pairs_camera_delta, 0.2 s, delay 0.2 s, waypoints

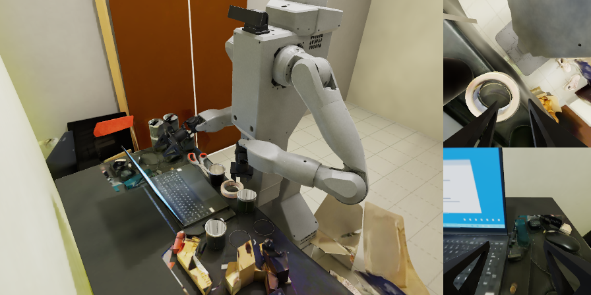R -293 13 1441, -76 60 -25, -58 -45 68, 89. L 92 154 1390, 2 70 71, 100 5 -8, 48. Camera 970, 0 -83 -56

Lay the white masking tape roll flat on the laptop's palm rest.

L: position x=+0 y=+3 z=+2 rotation rx=-0.2 ry=+0.4 rz=+0.4 grip=-1
